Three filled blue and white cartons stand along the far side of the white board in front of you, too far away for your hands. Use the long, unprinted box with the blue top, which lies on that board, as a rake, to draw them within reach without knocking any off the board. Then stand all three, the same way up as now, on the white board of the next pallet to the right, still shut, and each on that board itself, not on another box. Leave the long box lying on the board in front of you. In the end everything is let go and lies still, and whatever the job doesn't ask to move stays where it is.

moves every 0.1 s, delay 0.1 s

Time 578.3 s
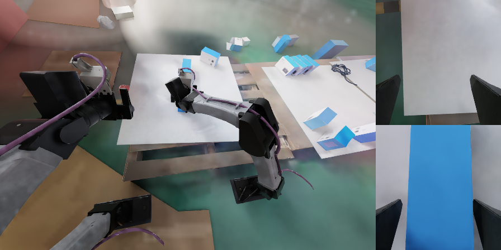C566 R503632361505552585600499495086 L440595313500562578600498502087

R500501500499500500460
R500501500499500500460
R500502499499500500460
R500502499499500500460
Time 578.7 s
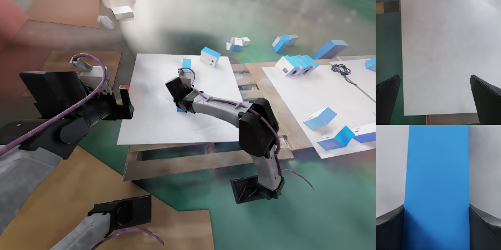C566 R503631361505552585600499495054 L440595313500562578600498502087

R500502499499500500460
R500502499499500500460
R500501499499500500460
R500477499500500500490
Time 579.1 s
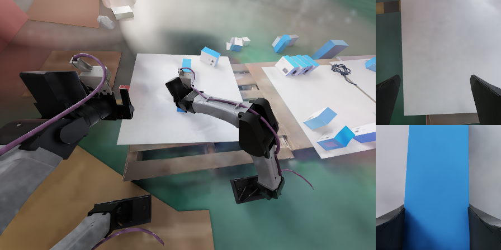C566 R503632361505552585600499495054 L440595313500562578600498502087

R500452500502500500490
R499429503504500501490
R499409507507500502490
R497417509510500505490
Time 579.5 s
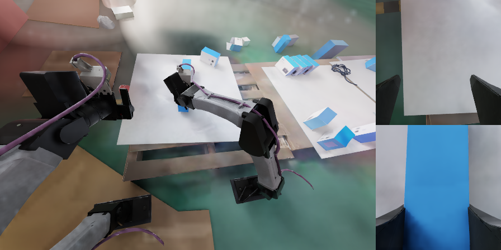C566 R504625359508558581600492497054 L440595313500562578600498502087

R510414520512499501490
R515432515510500499490
R527424523510498494490
R522434517509499496490
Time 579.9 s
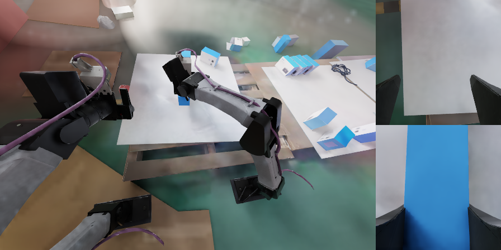C566 R505615363507556582600490499054 L440595313500562578600498502087

R525433520510498494490
R528437521509497492490
R533439523508496489490
R537443527509495488490
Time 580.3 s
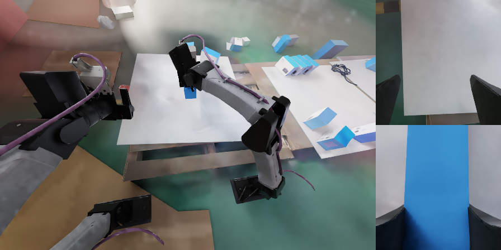C566 R513604369508554584598481503054 L440595313500562578600498502087

R540453528508495485490
R540460526507494484490
R538460526508493484490
R537463526508493484490
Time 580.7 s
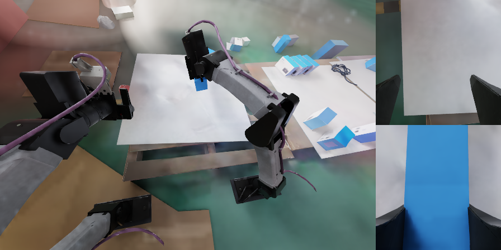C566 R524599377511551585595468507054 L440595313500562578600498502087

R539467525507493483490
R540471523506493482490
R541474523506494481490
R541478521505494480490
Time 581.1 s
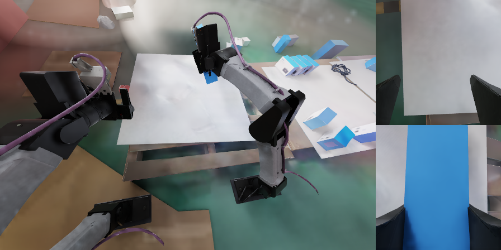C566 R535595387512546588588454511054 L440595313500562578600498502087

R541479521505493480490
R540480521505493480490
R540481521505493480490
R539479521506493481490
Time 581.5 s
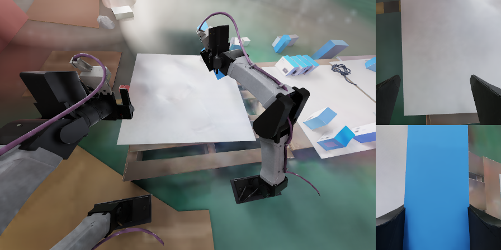C566 R547594396514540591578439514054 L440595313500562578600498502087

R539481521505493481490
R538484521505493481490
R537485522505493481490
R537491523504493480490
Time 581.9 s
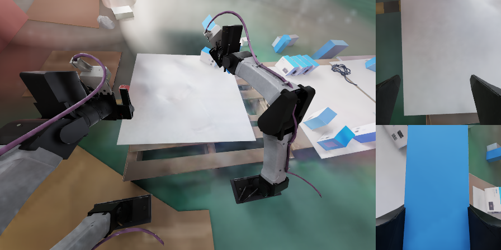C566 R560590405515532594566426514054 L440595313500562578600498502087

R535495522504493480490
R535495523504493480490
R534492523505492481490
R533489523506492481490
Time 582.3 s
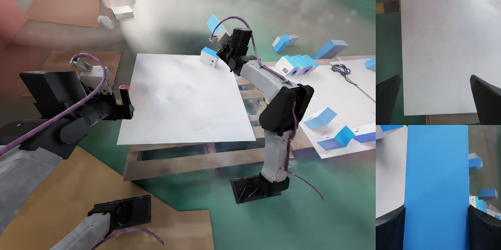C566 R574592414515525596549414515054 L440595313500562578600498502087

R533485524507492482490
R533481524509492482490
R532475525511492482490
R531474524512492482490
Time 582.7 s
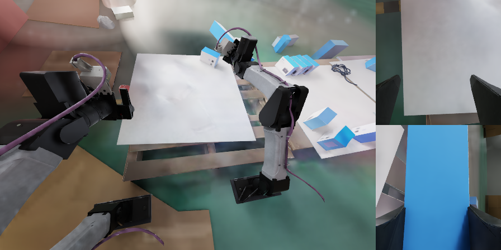C566 R584597421512521597535408516054 L440595313500562578600498502087

R531474523513491482490
R530477521513491483490
R528486520511491483490
R525493519511492483490
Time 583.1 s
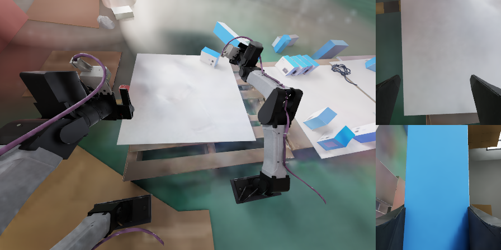C566 R596600429508512599519402511054 L440595313500562578600498502087

R519493516510493485490
R506500511506494488490
R497502506504495491490
R492499504505496494490
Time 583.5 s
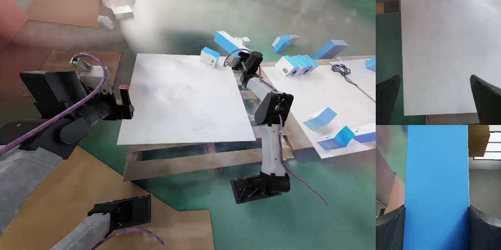C566 R604611433505511599507401511054 L440595313500562578600498502087

R492489503506497496490
R493489503505499497490
R494490503505499497490
R494490503505499497490
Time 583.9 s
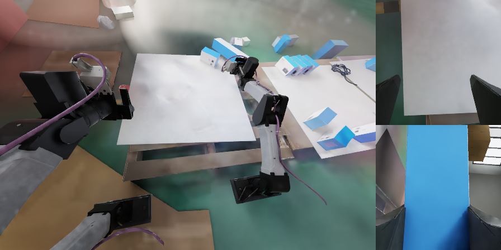C566 R604619433503514599503401514054 L440595313500562578600498502087

R493487503505499497490
R493480503506499497490
R493475504507499498490
R493476504507499498490
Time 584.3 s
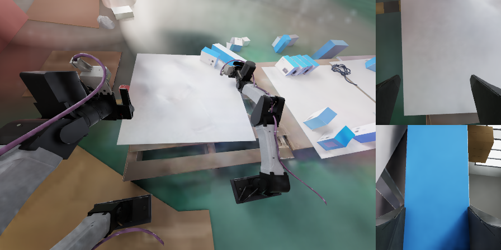C566 R604625433503516599501401516054 L440595313500562578600498502087

R492479504507499498490
R492481503506499498490
R492483503505499498490
R492482503505499498490
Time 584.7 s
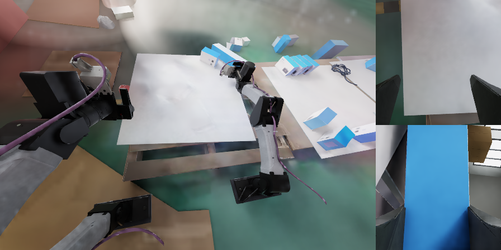C566 R604625434503515599501401515054 L440595313500562578600498502087

R492482503505499498490
R492482502505499498490
R492481502505499499490
R492482502504499499490
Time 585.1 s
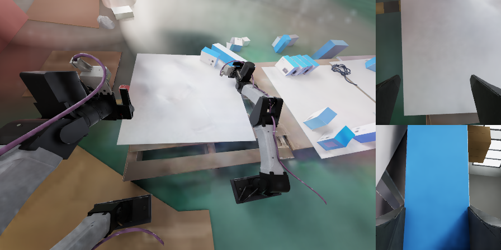C566 R604626434503515599500401515054 L440595313500562578600498502087

R492482502504499499490
R492482502504500499490
R493483502504500499490
R496483502504500500490
R500486501503500500490
